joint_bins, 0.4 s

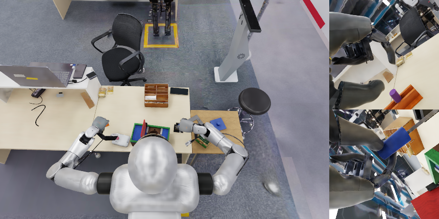R joints -48 -38 66 -84 84 -14 -29, 431 -160 164, 71 7 -70, -2 100 8, 19, tips 38 138 85, 42 166 117, 15 109 55, -1 115 59, -24 114 57. L joints -21 57 -34 -97 -55 -15 -2, 429 384 166, 36 26 -90, -86 47 -21, 36, tips 42 -118 95, 44 -152 129, 17 -105 64, 1 -110 63, -23 -110 63. Camera -118 -38 1402, 48 0 -88, 1 -100 0

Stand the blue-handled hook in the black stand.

111 135 142 145 121 121 130 0 128 128 128 128 128 128 128 128 128 128 128 128 128 128 128 128 128 128 128 128 128 128 111 128 128 128 128 128 128 128 128 128 128 128 128 128 128 128
